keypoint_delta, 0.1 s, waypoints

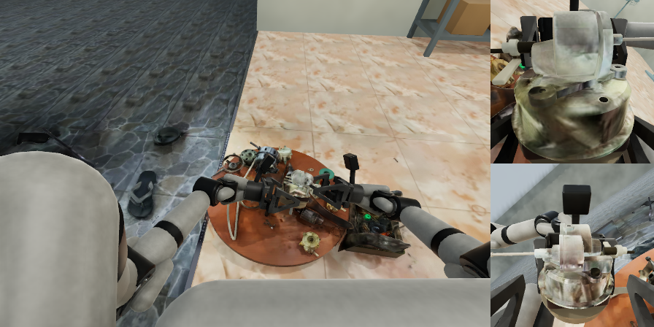R 186 541 422, -98 -16 8, -3 57 82, 89. L 129 566 403, 98 17 -8, 3 -59 -81, 84. Base. Camera 744, 0 73 69, 100 1 0

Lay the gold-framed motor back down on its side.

R477497500500499502502500502 L500498501499526534501478466 B500500500
